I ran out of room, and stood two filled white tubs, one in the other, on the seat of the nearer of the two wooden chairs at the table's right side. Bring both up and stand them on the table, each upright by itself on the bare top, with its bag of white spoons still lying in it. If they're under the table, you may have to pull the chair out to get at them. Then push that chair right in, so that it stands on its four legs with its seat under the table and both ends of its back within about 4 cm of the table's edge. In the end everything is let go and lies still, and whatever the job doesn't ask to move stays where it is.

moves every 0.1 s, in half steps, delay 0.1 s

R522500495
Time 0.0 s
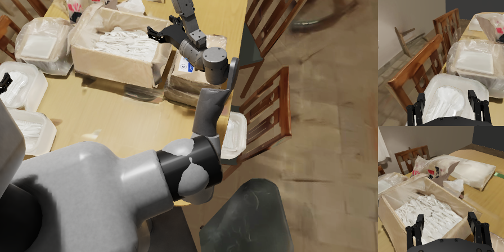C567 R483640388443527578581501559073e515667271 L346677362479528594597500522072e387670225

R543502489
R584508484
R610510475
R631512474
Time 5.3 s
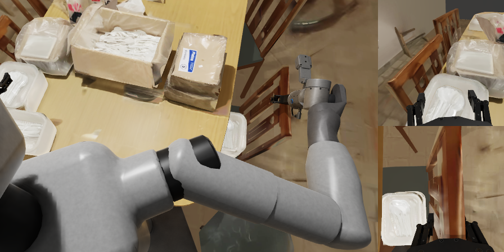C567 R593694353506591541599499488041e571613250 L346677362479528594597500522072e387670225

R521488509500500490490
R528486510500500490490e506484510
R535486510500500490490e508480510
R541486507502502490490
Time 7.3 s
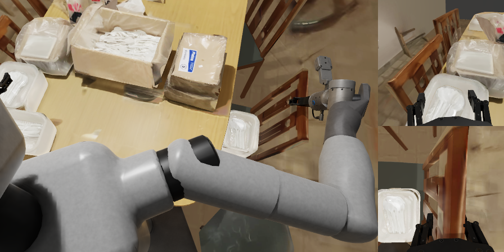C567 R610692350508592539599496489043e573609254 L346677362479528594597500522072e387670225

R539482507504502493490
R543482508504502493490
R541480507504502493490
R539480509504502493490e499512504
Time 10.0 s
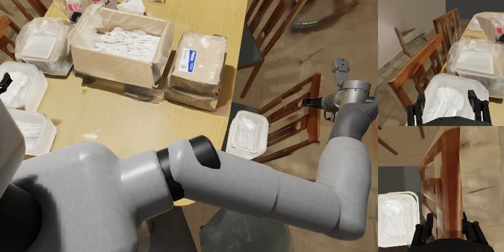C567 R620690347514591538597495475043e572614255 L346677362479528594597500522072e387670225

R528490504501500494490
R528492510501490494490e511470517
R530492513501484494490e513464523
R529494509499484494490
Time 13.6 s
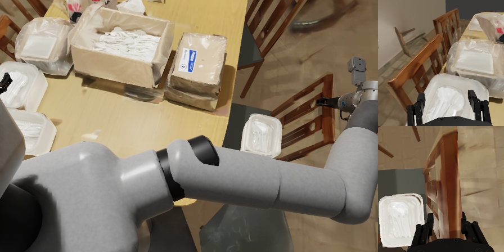C567 R632689348514591540597494478042e574610261 L346677362479528594597500522072e387670225

R506500499
R506500499
R506500499
R506500499
R506500499
R506500499
R506500499
R506500499
R506500499
R506500499
R506500499
R506500499501500496523
R506500499501500496523
R506500499500500498520
R502498500500500500505
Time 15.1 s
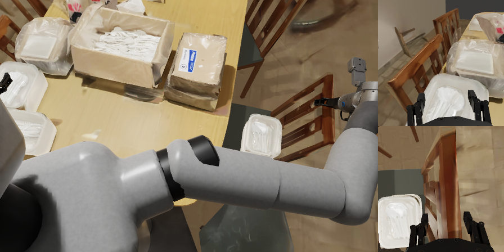C567 R633689348515590540597493479063e574610261 L346677362479528594597500522072e387670225

hold
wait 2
R502476500502498502500
R500454500503498505500
R484430500510496502500
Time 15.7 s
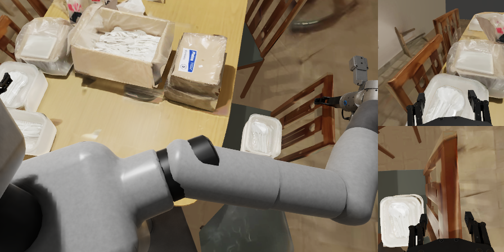C567 R633685348513590541598496479064e573610258 L346677362479528594597500522072e387670225

R461416500516494500500
R415444493524494485493e458560384
R381476492529496470493e426608363
R354514494528494476490
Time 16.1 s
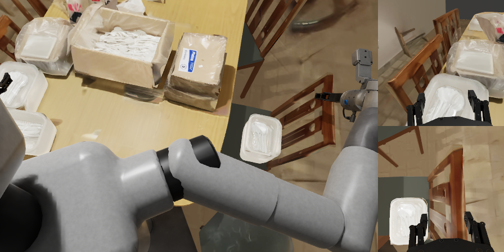C567 R619674346522581554597487481058e566616242 L346677362479528594597500522072e387670225

R357542488520494482494
R367562480516494485491
R372570477513494489494
R379580473511496488491
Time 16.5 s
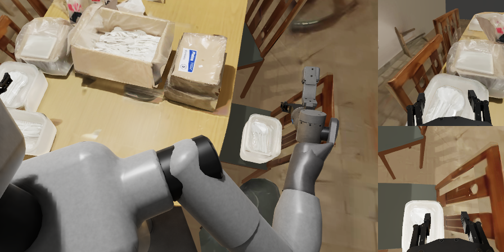C567 R593685342531570564595475482048e548631224 L346677362479528594597500522072e387670225

R383586474511496486494
R401606474509496488490
R420620474507496489493
R451630473502498490490
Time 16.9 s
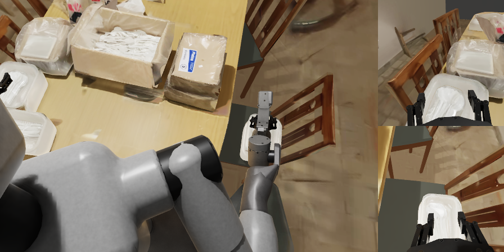C567 R575704337537561570592464483037e535637217 L346677362479528594597500522072e387670225

R468632477500500492494
R483600484499500494494
R486570491e508516518
R495532497e514504511
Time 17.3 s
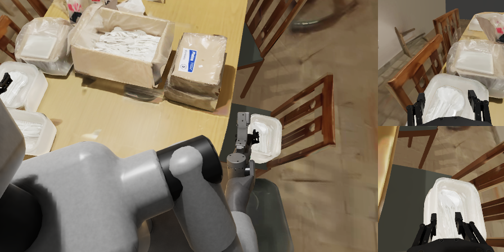C567 R571724334540559570590460482029e531642219 L346677362479528594597500522072e387670225

R496512499
hold
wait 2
R504516509500500498500
R506532518500498498500
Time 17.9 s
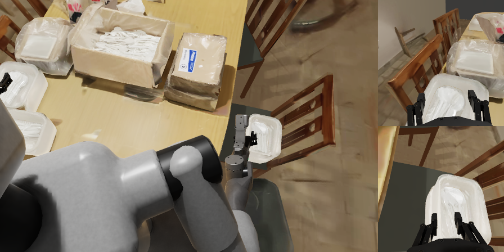C567 R571727334540559570590459483029e532644222 L346677362479528594597500522072e387670225

R508552530500496500500
R510566537500494500500
R513562536e516532555
R516552530
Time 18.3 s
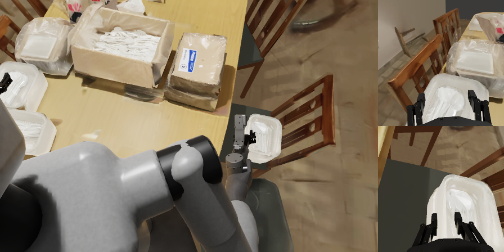C567 R573738340538558572590459485029e534649230 L346677362479528594597500522072e387670225

R516542522
R515536516
R513530507498498500471
R512526501500498500471
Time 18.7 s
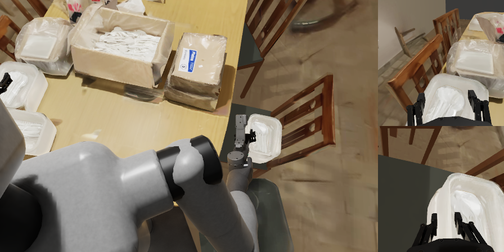C567 R577746344538559572590459486017e535653237 L346677362479528594597500522072e387670225

R504516499500500500484
R497510497
R495508497
R495506495
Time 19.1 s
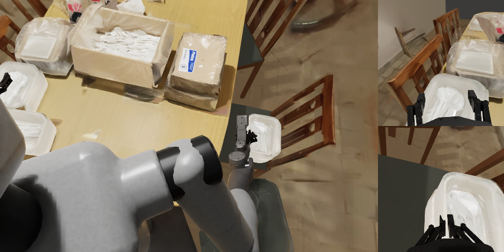C567 R578747344538558572590459485004e536654239 L346677362479528594597500522072e387670225

R495506495
R495506497
R495506497
R495506495
R495506495
R495506497
R495506497
R495506495
R495506495
R493488496
R491472496
R486450497
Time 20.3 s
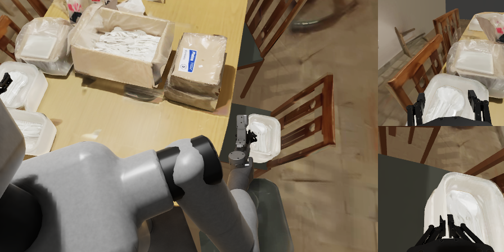C567 R577745343538559571590459486004e536652236 L346677362479528594597500522072e387670225

R488436497
R481412492
R477396485501500496497
R473384475501484496497
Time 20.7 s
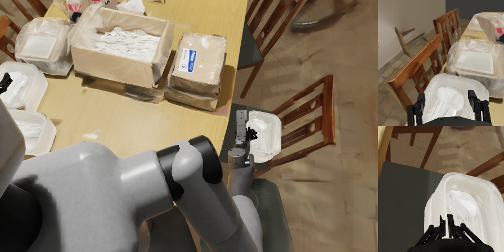C567 R572729342538559571590459486004e538644227 L346677362479528594597500522072e387670225

R471382467500470498497
R480382452501458496497
R480382451501448496497
R485394447499450496497
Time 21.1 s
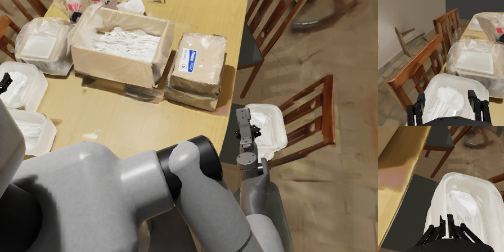C567 R565706334515558580590459512004e541626215 L346677362479528594597500522072e387670225

R486402452499454496497e491414459
R492430463499468496497e473460467
R503448478501482496497
R500472492500490498497
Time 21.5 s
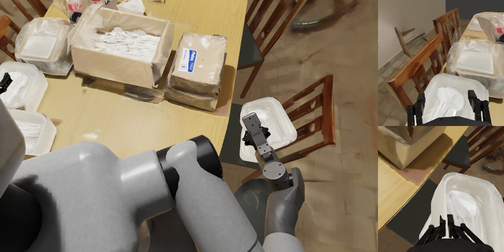C567 R563691327496558581584458535004e542612209 L346677362479528594597500522072e387670225

R502488498e491504496
R498496502e491510496
R499494504
R499494504
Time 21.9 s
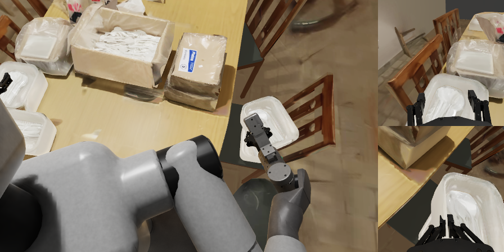C567 R563690326495559581583458536004e541611208 L346677362479528594597500522072e387670225

R501494504
R502494502
R500496502
hold
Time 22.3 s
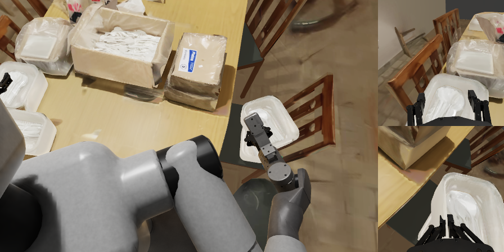C567 R563689327495558581583457536004e541611208 L346677362479528594597500522072e387670225

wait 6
R495500493500490500497
R489500483500478500497
R483502465498462500497e501510504
R478502454498448500497e505520507
R481498455500444498497
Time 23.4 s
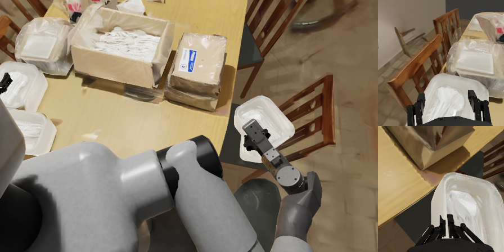C567 R557689320472558576570458558004e543611210 L346677362479528594597500522072e387670225

R480500452500440498497
R474502453498438500497e537520535
R471504455498438500497e534530538
R458498470504444501497
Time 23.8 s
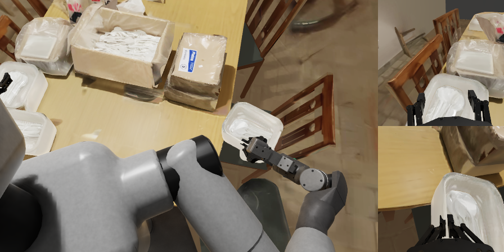C567 R550689310441558556537458583004e550613215 L346677362479528594597500522072e387670225

R443500469500448498497
R409502478498460500497
R381502490500470500497
R365498498502474502497
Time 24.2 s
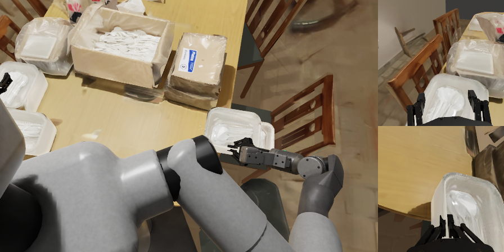C567 R533689305428559535509458590004e553615219 L346677362479528594597500522072e387670225

R363496506502474502497
R365496507502474502497
R363496506501476504497
R363496506501474504497
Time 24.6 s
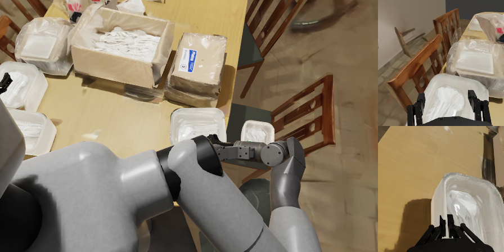C567 R506690306423559522494458591004e552621220 L346677362479528594597500522072e387670225

R363496506502474502497
R363496506502474502497
R362494504501474504497e527544570
R364494504501472504497e530548587
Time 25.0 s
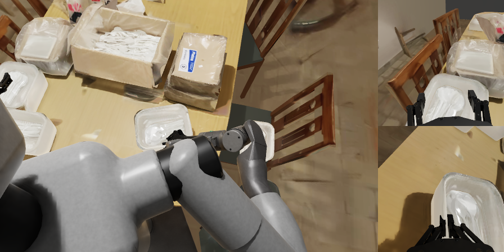C567 R480690308420559508479458588004e553630230 L346677362479528594597500522072e387670225

R365496500502472502497
R368494503502474502497
R372492502502474502497
R405498503502480502497e489550596
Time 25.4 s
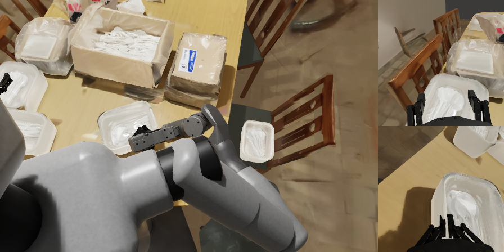C567 R454690308420559494463459583004e555641247 L346677362479528594597500522072e387670225

R434504504502484502497e492532574
R467520501500492500497
R485524501
R496528499500500500525
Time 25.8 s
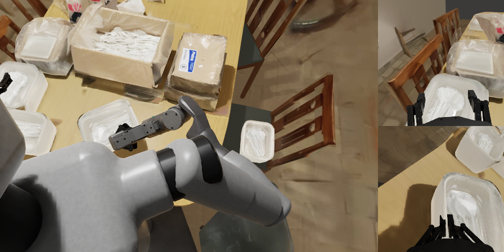C567 R445693308420558489458458580004e553647258 L346677362479528594597500522072e387670225

R498526500500498500525
R498518498498498500519e504498509
R500510498
R503506497
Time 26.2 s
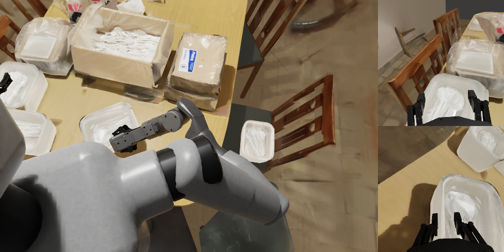C567 R445695308419558489458457580028e552648258 L346677362479528594597500522072e387670225

R502506498
R503506497
R503504497
R503504497
R501504496
R501504496
R501504496
R501504496
R501504496
R502504498
R502504498
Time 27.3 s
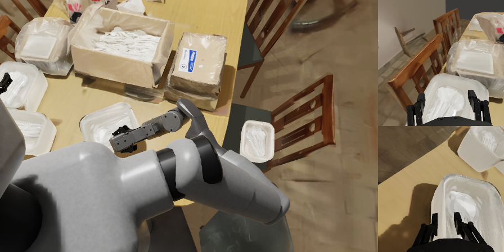C567 R445696308419558489458457580028e554647258 L346677362479528594597500522072e387670225

hold
R509482496
R517462489
R536444487500504500505
R554434486500508500505
R592460500497524497500
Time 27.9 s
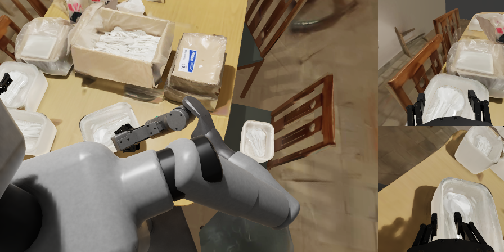C567 R451685306419557491461457582031e557640251 L346677362479528594597500522072e387670225

R622490513495536497500
R638506516493544496500
R640506517491546496500
R641506519491544496500
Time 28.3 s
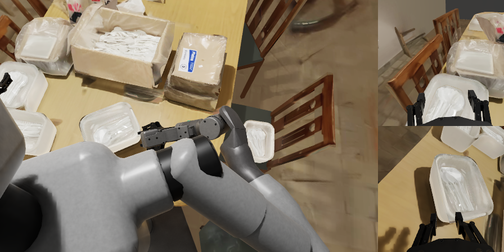C567 R476682310419558512485461591032e558626232 L346677362479528594597500522072e387670225

R643506522493544496500
R643506520492546498500
R643506520492546498500
R643510522493544496500e463502465
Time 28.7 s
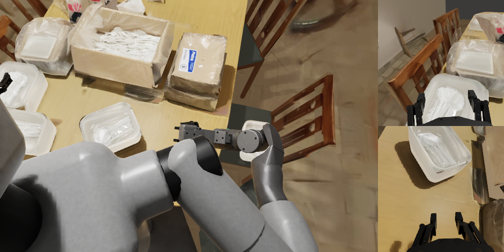C567 R504682315426559534515466593032e551619219 L346677362479528594597500522072e387670225

R640514525493544496500e466516476
R630516533494554499500
R622520531494560499500
R614526532494564501500
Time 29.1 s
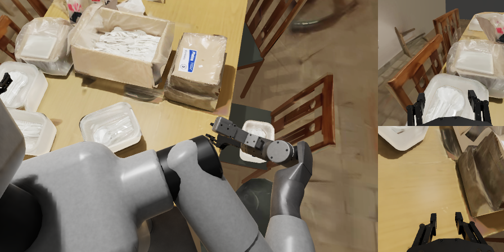C567 R531686321444562555548470582032e544620214 L346677362479528594597500522072e387670225

R611530535494566501500e456538486
R605536536494566499500e459544493
R602536539494568499500
R587546532494566501500
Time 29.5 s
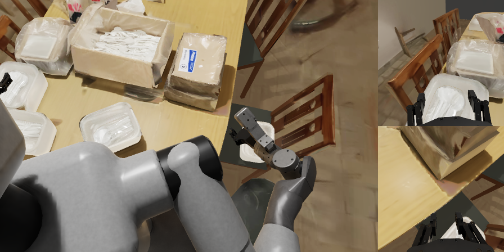C567 R554693329478566571582473551032e536628212 L346677362479528594597500522072e387670225

R575554529496566501500
R559580521498558500500
R545600518500548500500e475558529
R523622507500540502500e477552532
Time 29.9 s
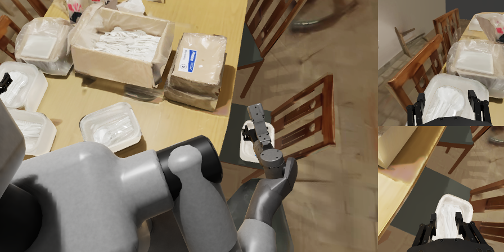C567 R569709333511568573595472512032e528639215 L346677362479528594597500522072e387670225

R505634497500534500500
R494634492500532502500
R489628493500530502500e472550543
R492592498500520500500e495530534
